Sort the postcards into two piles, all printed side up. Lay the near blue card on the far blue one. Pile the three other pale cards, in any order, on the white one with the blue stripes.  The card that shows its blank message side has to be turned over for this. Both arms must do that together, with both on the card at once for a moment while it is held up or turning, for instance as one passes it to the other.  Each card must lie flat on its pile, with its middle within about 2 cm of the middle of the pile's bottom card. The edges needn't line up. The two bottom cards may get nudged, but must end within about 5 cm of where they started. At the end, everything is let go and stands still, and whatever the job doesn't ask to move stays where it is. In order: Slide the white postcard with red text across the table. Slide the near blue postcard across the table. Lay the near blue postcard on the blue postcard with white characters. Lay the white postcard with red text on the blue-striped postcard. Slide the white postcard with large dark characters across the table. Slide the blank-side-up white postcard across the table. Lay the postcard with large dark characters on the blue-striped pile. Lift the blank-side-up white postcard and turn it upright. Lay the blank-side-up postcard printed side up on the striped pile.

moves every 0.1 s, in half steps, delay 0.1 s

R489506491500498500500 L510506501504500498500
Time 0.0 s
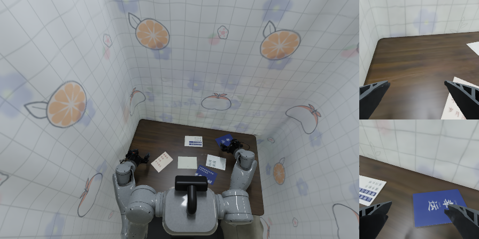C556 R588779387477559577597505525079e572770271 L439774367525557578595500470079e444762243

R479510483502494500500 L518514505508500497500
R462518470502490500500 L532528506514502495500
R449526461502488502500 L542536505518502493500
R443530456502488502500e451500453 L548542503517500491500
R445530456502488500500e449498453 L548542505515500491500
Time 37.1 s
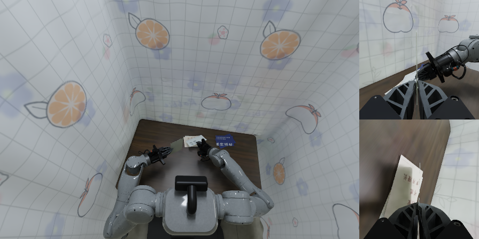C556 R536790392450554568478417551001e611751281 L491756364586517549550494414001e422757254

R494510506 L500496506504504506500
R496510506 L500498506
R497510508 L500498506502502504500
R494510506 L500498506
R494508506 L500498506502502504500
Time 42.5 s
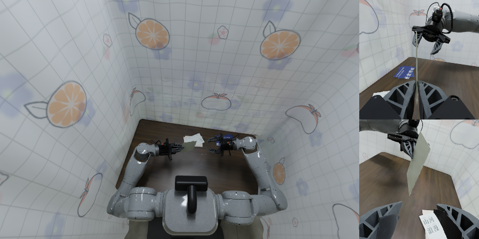C556 R549756368408537513504475597050e622737283 L511756365596519518518500402001e421758281

R511480487474496524500 L554496502502524500500
R511482487472496524500e505488510 L554496502502524500500
R495488492479498517491e507486510 L542496501502518500500
R483500493485498509491 L532498502500512498500
R470504498492498505483 L518498501500506498500
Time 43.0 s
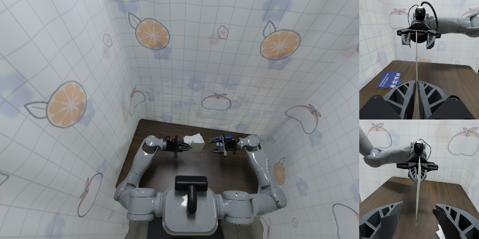C556 R549751365402520504503498600045e621737285 L523755365598519499499500400001e426759295

R466508502498500502487 L506498502
R470506500500500500493e502494506
R476506500e506488506
R482504499
R484502501500500500493
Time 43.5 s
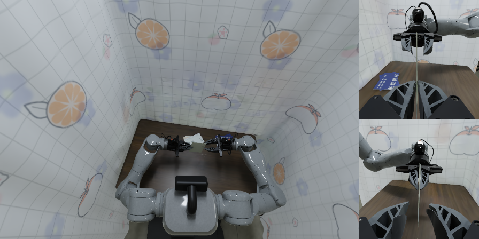C556 R543752365402519503503500600031e621737286 L524755365598519498498500400001e427759297

R486502501500500500493
R488504501
R488504501
R488504501e504492506
R488504501e504490506
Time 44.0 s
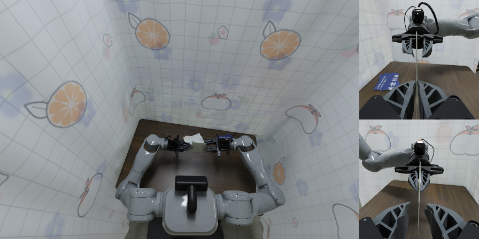C556 R540752365402519503503500600025e621737287 L524755365598519498498500400001e428759297

R494502500500500500476
R498500500502500500476
R498500500502500500489
R498502502
hold
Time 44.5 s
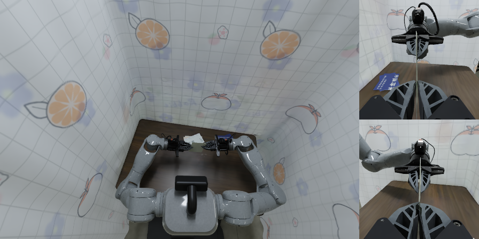C556 R539752365402519503503500600001e621736287 L524755366598519498498500400001e428759297

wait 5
L502500500500500500527
L502500500500500500527
L500500498500502500519
hold
hold
hold
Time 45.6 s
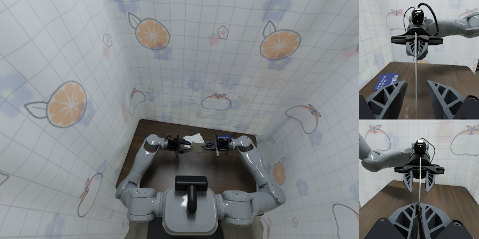C556 R538753365402519503503500600001e621736287 L524755365598519497497500400027e427759297

hold
L492498501500500500524
L484498501500500500524
R510498499 L472496502500496500515
R520500499 L466496502500492500500
R526504504506500496500 L450494501500486500507
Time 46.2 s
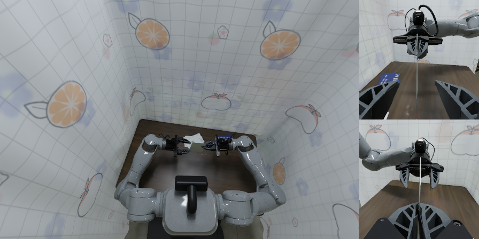C556 R539753365402519503503499600001e621736287 L521754366598519498498500400052e425758294

R525512508509500491500 L434492502500482500505
R513518515519498487500 L431498493500476502505
R501522520529498482500e505488510 L437502484500470502500
R493524522531498480500e505488508 L440508472498464500500
R493526518529498480500 L442512468498462500500
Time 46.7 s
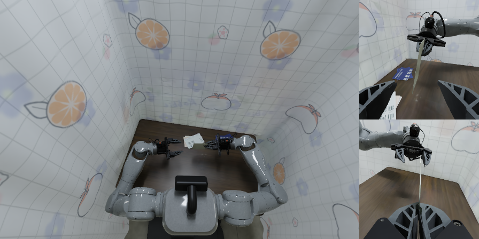C556 R543757369405530507501482598001e622734288 L505753365596518520520501402059e418757279

R493524518529498482500 L454512469498470500500
R493524518531498480500 L466510476500478500500
R491524519531498480500 L483506489500488500500
R491524517529496480500 L494502494
R491524519529496482500
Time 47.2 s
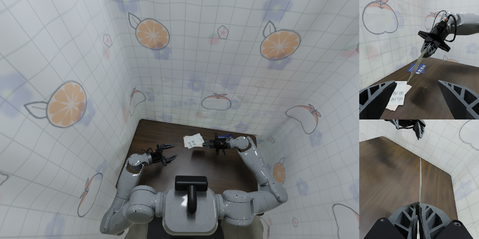C556 R542765375412545516494456589001e622734289 L497755360590518539539500408059e418755259

R489522519531498482500
R489524517529498480500
R491528515529496480500
R491526517529496482500
R489528515527498482500
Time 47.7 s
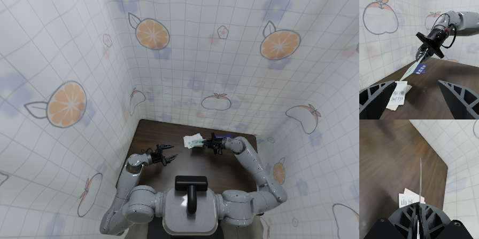C556 R542771381421554530482434573001e622735288 L496755360590518539540500408059e418755258

R489528515529498482500
R489530515529496482500
R489530515529496480500e487524493
R487530515529498480500e485526493
R487526517529498484500
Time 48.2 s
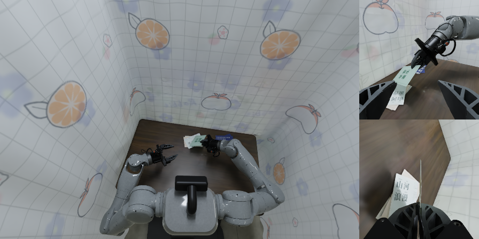C556 R541779387432558544466421552001e620738287 L496755360590518539540500408059e418755258

R489528515527498482500
R489532515527498482500
R487530515529496482500
R487534511517498487500
R487532509508500493500
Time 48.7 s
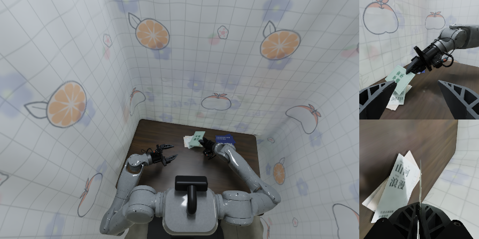C556 R539786393441555559452418529001e617742286 L496755360590518539540500408059e418755258

R491524509506500498500
R493518509504500498500
R496514504
R494510504
R496510504
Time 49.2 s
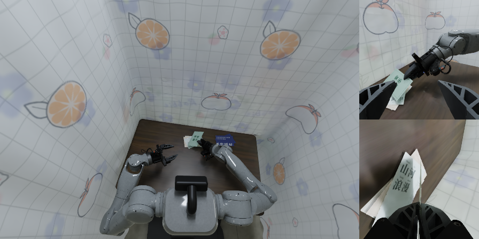C556 R537791395443555561449418526001e614745287 L496755360590518539540500408059e418755258

R494510504
R494510504
R494508502
R494510502
R496508502
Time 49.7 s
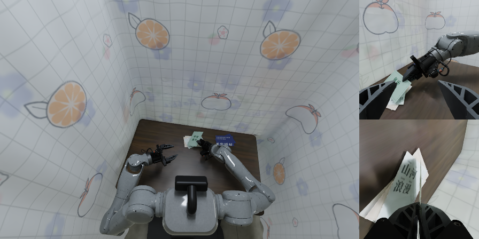C556 R536793396443555561449418526001e613746288 L496755360590518539540500408059e418755258

R498504500
hold
hold
hold
R496498500502500500514
R494496502502500500510
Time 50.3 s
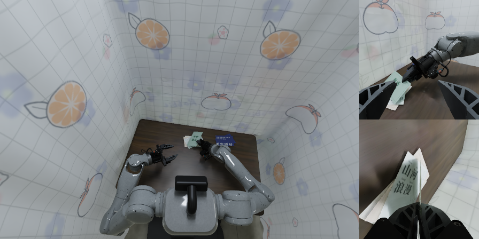C556 R536794396443555561449418526003e612747288 L496755360590518539540500408059e418755258

R490496503500500500521
R488496505500500500514
R490508505500500500522
R492520505500500500515
R494524500498500500520
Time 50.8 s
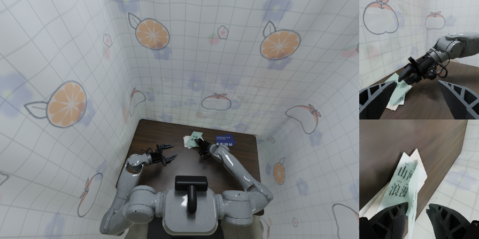C556 R534794397443554561449418525033e611748289 L496755360590518539540500408059e418755258

R496524498498500500513
R515514481500500500508
R533506462
R545478455
R543454455
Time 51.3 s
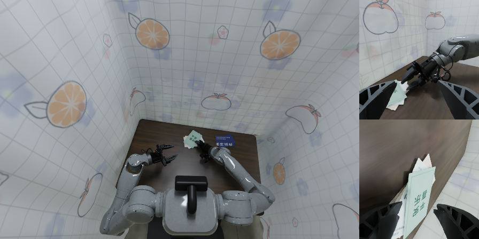C556 R537797392442555561449418525050e614746286 L496755360590518539540500408059e418755258

R536440464
R530440468
R517462483
R506488494
hold
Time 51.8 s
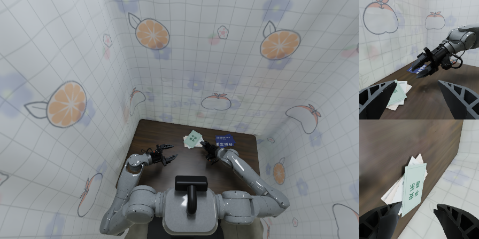C556 R544786385443554561449418525050e623736279 L496755360590518539540500408059e418755258

hold
hold
L505508512498500504500
L508516524496498506500
L515526539495498510495
L519534551493496515495
